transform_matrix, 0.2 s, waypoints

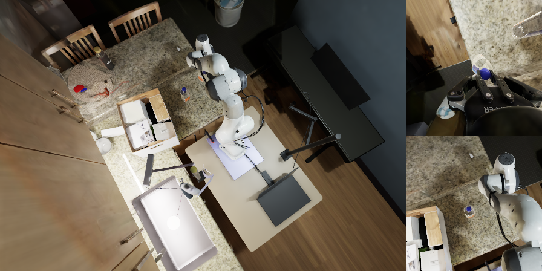R 576 -141 167, -1 0 -100, 35 94 0, 31. Camera -165 346 1631, 19 -13 -97, -55 -83 0
matrix: -0.936 0.352 -0.009 0.576 0.352 0.936 0.001 -0.141 0.009 -0.002 -1.000 0.167; gripper: 0.031

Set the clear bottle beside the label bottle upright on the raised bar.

matrix: -0.936 0.352 -0.005 0.577 0.352 0.936 0.002 -0.142 0.006 0.000 -1.000 0.169; gripper: 0.000
